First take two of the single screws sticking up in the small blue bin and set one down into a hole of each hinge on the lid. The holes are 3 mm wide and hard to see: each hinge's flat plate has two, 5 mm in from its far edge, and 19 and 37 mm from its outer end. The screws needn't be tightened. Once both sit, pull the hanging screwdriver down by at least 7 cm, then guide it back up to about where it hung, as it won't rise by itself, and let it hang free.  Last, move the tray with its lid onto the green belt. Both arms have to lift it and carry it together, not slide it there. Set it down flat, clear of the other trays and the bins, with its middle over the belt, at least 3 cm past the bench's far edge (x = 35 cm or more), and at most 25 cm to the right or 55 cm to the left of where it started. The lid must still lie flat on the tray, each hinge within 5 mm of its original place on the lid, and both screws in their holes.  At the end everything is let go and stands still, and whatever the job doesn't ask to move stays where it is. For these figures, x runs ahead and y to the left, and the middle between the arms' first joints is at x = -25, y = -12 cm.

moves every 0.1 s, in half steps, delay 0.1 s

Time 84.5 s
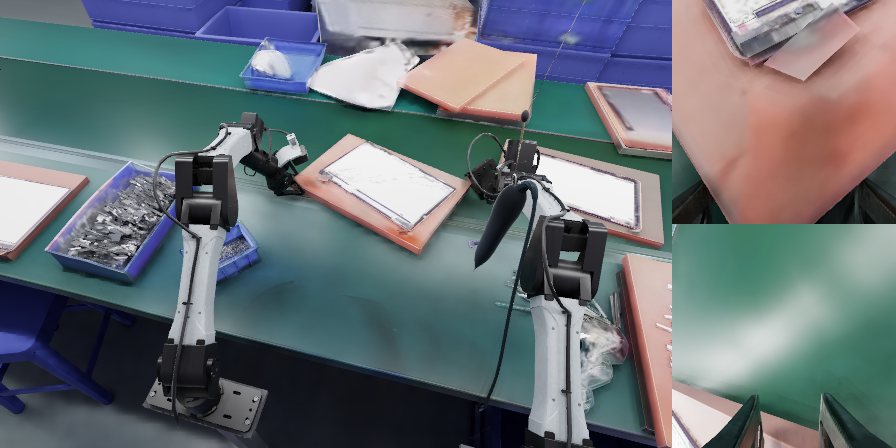C550 R590674435479561576555572457030 L471677435566573519527500404069

R361506495504466518500 L584486472500524463500
R376504498504472516500 L574494474499520469500
R404504502505478511500 L557500480498516476514
R429502504504486507500 L540504485498512482500
R456500504505492503500 L522506491497508488496
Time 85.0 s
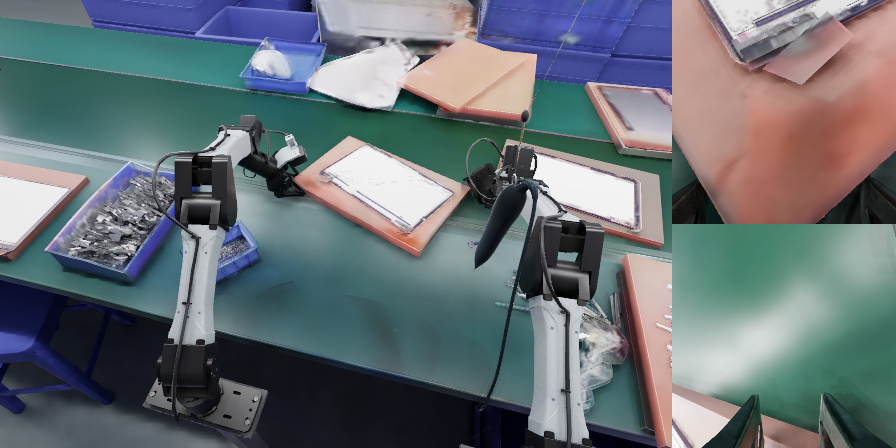C550 R590676435479561576554572457030 L473677435569570519526500403082

R481500507504498499500 L499512494497502495495
R493498506503500497500 L490512494497502495500
R503496505503500497500 L485512495495500497500
R507486504 L482502494495500497508
R512476506 L484492492495502497508
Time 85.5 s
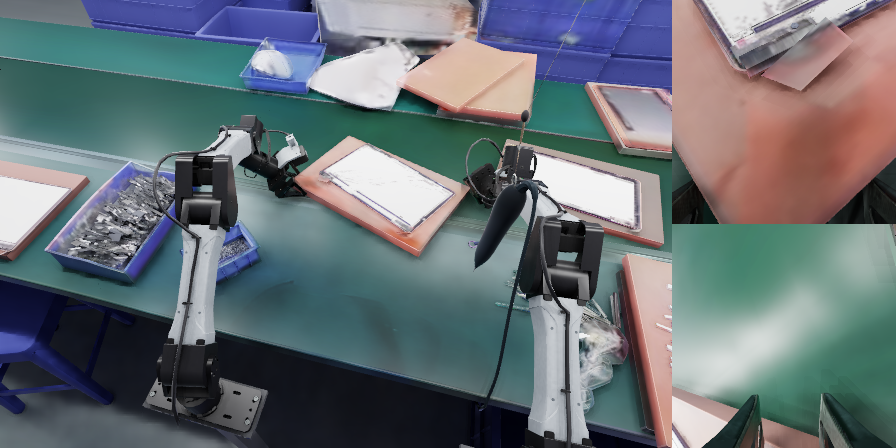C550 R591676435480561577554572457030 L472677435569570519526500403079

R514452499503500497506 L479468489495502497511
R516436488501500498506 L473442488497502497507
R509426469498498499510 L469422474497500497508
R508396457501498498506 L467406463499500496505
R507378449506498499509 L470400452
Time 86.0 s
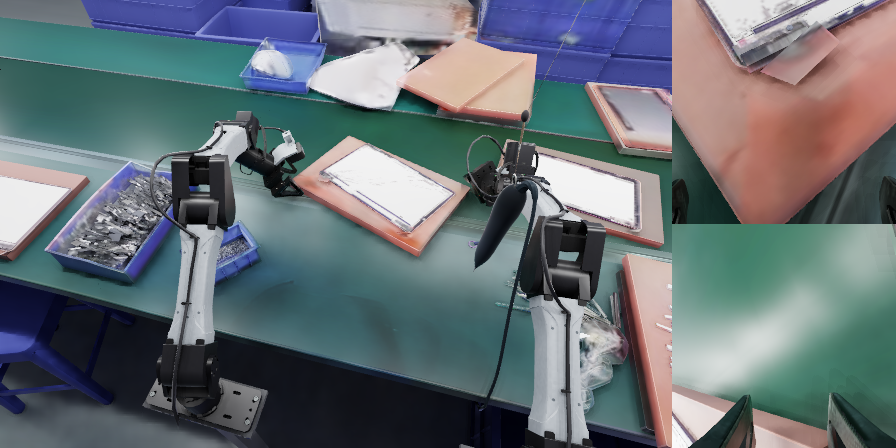C550 R591673433480563575554571454041 L469673432569571517526498403095

R505370452510498498507 L474396451503502495500
R503398469512498497500 L481422463503502495500
R502434483510496498500 L486452477501502494500
R503464493505496497500 L492476483499502494500
R503476493 L492484485497502495500
